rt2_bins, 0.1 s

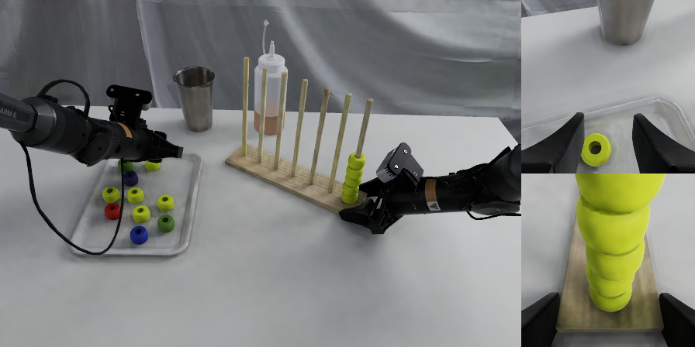R 432 -176 12, 39 72 -58, 87 -49 -2, 71. L 508 206 60, 75 -15 -64, -22 -98 -3, 37. Camera -62 -20 513, 74 3 -67, 5 -100 2

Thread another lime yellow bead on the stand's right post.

0 128 128 128 128 128 128 95 128 129 128 128 128 129 158
